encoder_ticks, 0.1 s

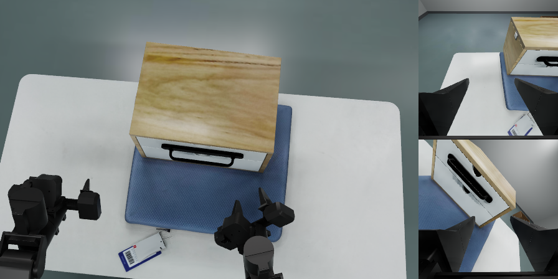R joints 18 62 47 -8 8 -39, 357 -163 239, 91 14 -38, 37 -69 63, 66. L joints 0 70 74 -44 1 0, 351 249 275, 77 -1 -64, -1 -100 0, 86. Camera 190 -86 1234, 29 3 -96, 9 -100 0
2248,2752,2585,1955,2143,1602,66,2052,2840,2891,1543,2056,2051,86

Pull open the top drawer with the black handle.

2317,2772,2489,2153,2176,1410,58,2052,2840,2891,1543,2056,2051,86
